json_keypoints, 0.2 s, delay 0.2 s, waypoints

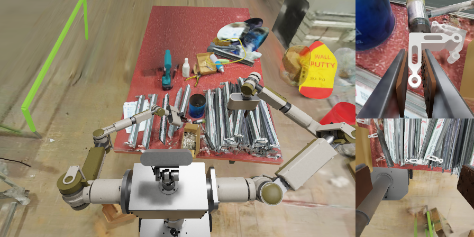R 433 -375 373, 1 0 -100, -2 -100 0, 84. L 594 -93 69, 14 -70 -71, -98 -19 0, 12. Camera -173 -36 1279, 54 0 -84, -1 -100 -1
{"right": {"points": [431.4, -374.8, 492.7, 433.7, -322.9, 372.7, 431.9, -426.9, 372.8]}, "left": {"points": [577.6, -9.6, 153.4, 578.0, -96.1, 68.7, 609.6, -90.0, 68.7]}}

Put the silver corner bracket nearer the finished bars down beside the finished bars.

{"left": {"points": [565.4, 24.7, 170.9, 580.5, -59.4, 86.1, 599.6, -53.6, 86.0]}}
